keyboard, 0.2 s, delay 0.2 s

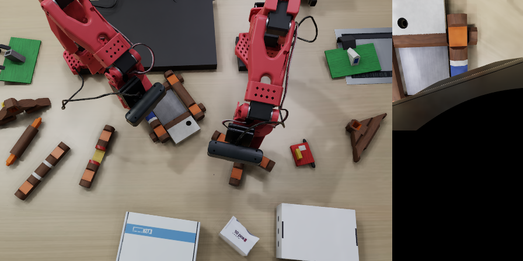R -113 624 297, 2 100 -3, -85 0 -52, 20. L 88 607 194, 0 100 -1, 51 0 86, 28. Camera 641, -1 93 36, 100 1 0

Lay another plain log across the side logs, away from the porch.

R> a1 s3 z14 L> d1 f2 x19
